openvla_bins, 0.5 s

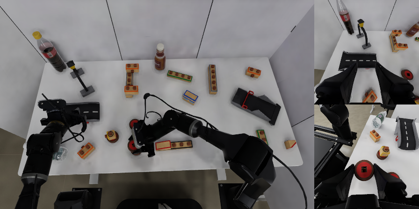R -92 162 770, -70 51 51, -32 -85 42, 51. L -324 26 729, -9 -36 93, 99 -8 6, 47. Camera 852, 0 -43 -90

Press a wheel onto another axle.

128 129 129 128 128 128 101 128 128 128 128 128 128 121
